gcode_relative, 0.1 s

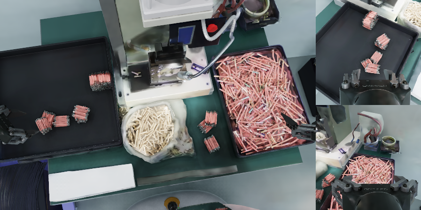R 303 -332 169, 78 24 -57, 29 -96 0, 102. L 380 361 126, 24 -40 -89, -86 -51 0, 61. Camera 100 65 1012, 29 -5 -95, -16 -99 0

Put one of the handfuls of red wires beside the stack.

T2 G91 G1 X1.2 Y-1.0 Z-2.5 A1.1 B0.2 C-1.7 S61.3
